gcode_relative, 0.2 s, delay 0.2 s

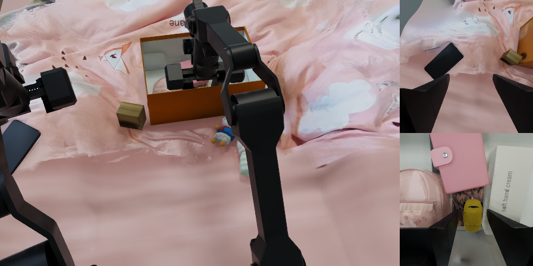R 497 -96 107, 18 2 -98, 3 -100 -1, 44. L 319 251 290, 45 12 -88, 26 -96 0, 67. Camera -119 0 775, 58 -8 -81, -14 -99 0

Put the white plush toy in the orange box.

T1 G91 G1 X-3.8 Y-1.1 Z31.5 A0.0 B-0.1 C0.0 S43.6
T2 G91 G1 X0.0 Y0.0 Z0.0 A0.0 B0.0 C0.0 S67.2
